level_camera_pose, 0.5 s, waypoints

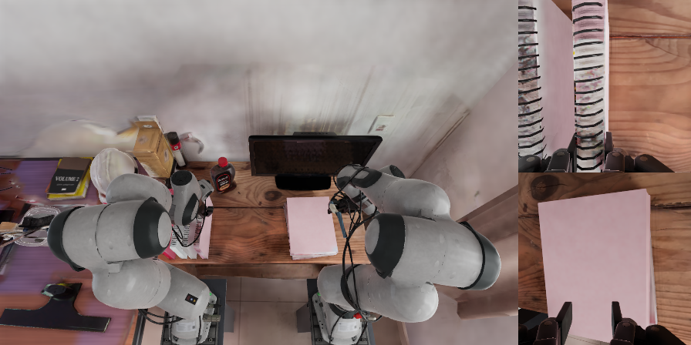R 304 1095 447, -38 93 1, 93 38 -3, 41. L -270 1141 445, -1 100 0, 100 1 0, 26. Camera 1327, -1 86 51, 100 1 0
R576774362462593501593538497041 L433785361499600500600501500026

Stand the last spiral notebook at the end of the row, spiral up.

R576774362462593501593538497040 L433785362499600500600501500000
